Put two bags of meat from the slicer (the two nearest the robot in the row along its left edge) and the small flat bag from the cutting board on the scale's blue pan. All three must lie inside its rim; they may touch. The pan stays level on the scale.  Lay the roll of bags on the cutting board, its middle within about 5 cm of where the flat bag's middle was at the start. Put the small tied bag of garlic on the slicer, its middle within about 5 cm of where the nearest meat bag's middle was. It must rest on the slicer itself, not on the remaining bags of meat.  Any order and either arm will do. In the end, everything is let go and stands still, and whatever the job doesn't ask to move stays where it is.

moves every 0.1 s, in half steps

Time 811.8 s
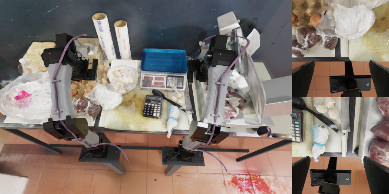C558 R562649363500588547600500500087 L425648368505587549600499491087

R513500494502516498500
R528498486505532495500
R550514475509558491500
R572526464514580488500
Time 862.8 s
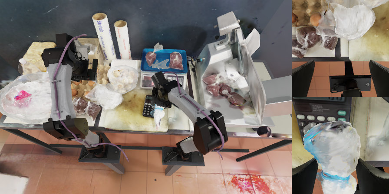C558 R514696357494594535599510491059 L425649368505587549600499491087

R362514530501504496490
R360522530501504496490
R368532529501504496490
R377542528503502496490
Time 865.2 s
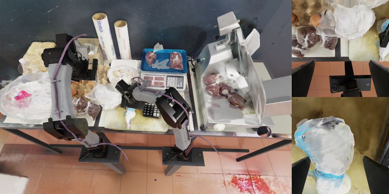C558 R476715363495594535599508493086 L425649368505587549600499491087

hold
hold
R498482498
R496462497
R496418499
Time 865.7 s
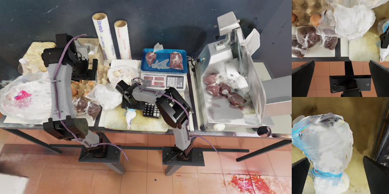C558 R478716362497594533600505493086 L425649368505587549600499491087

R486374510505498505500
R504356529510488512500
R531354537514476514500
R582388544514456512500
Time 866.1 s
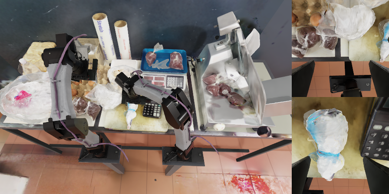C558 R482700364497595532600504499086 L425649368505587549600499491087

R618418554515438510500
R643458547512424504494
R651490534508412499494
R645500531506406499494
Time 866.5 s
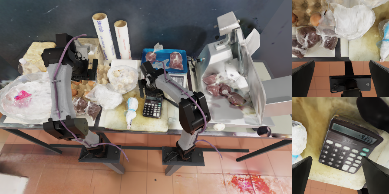C558 R507696374486593533597505525080 L425649368505587549600499491087

R641496531510400501500
R633494533514398504500
R631494533517396507500
R627504531517396507500
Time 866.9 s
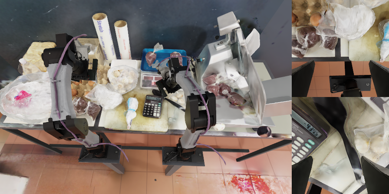C558 R534699379476594525579504561079 L425649368505587549600499491087

R622514538517398509500
R596510546519410509500
R575498551525422510500
R534482541525444510500
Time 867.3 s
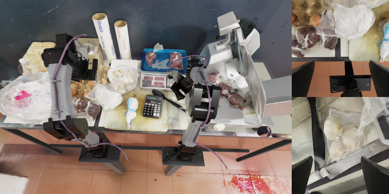C558 R552705383467593514552506585079 L425649368505587549600499491087

R510476532521464511500
R493472521517478511500
R491474519513488510500
R494476515511494510500
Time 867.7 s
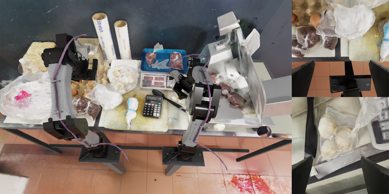C558 R552705385464592514541502591079 L425649368505587549600499491087

R494476515509496509500
R496480512507498509500
R497486508505500505500
R498494502
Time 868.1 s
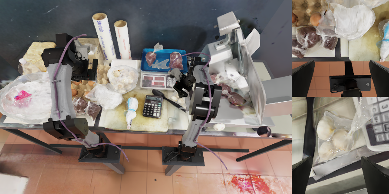C558 R552702386460590517540500592079 L425649368505587549600499491087

hold
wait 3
R501514496
R501532492
R502552486
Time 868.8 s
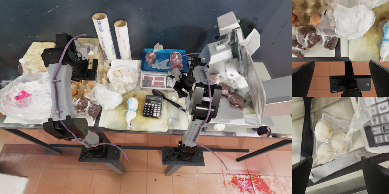C558 R552705387460590518540499592079 L425649368505587549600499491087

R501564478
R503558482
R500552486
R500552488
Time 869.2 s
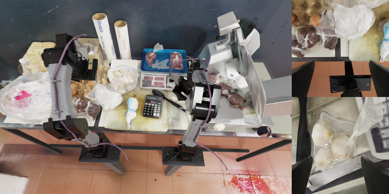C558 R552711386460590520540498592079 L425649368505587549600499491087

R500556486492500501500
R498558488492500501500
R497560492492500501500
R496554489492500501500
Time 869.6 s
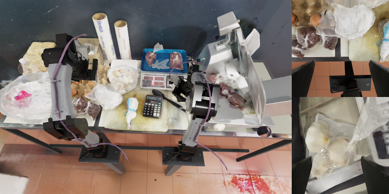C558 R552716387460590520540497592079 L425649368505587549600499491087

R496548489490500501500
R496540487490500501500
R496534487492500501500
R497526490494500499500
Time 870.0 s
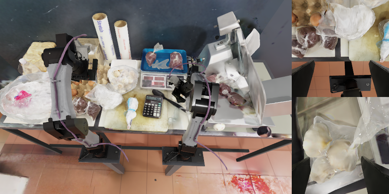C558 R552719387460590519540499592079 L425649368505587549600499491087

R497524490
R496526487494500499500
R498526488494500499500
R498522488494500499500
